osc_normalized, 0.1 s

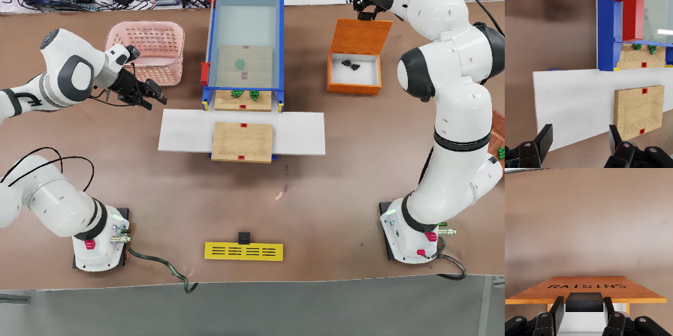R 696 -420 240, 6 -1 -100, -10 -100 0, 48. L 328 300 268, -3 -53 -85, -5 -85 53, 66. Camera -304 -4 1267, 38 1 -93, -2 -100 -1

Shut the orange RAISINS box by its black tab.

[-0.004, 0.001, 0.001, 0.000, 0.000, 0.000, 0.84, 0.000, 0.000, 0.000, 0.000, 0.000, 0.000, -0.49]
